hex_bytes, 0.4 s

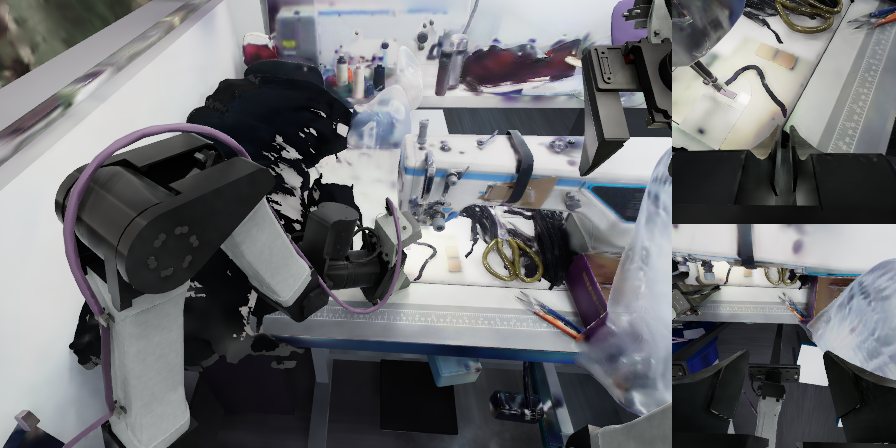R 306 246 331, 2 90 44, 100 1 -6, 87. L 98 532 396, 85 38 36, 39 0 -92, 9. Camera 550, -3 71 71, 100 4 0

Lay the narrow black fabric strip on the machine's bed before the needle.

8008008008008008000007D784C7FB8A57F47DBFFF
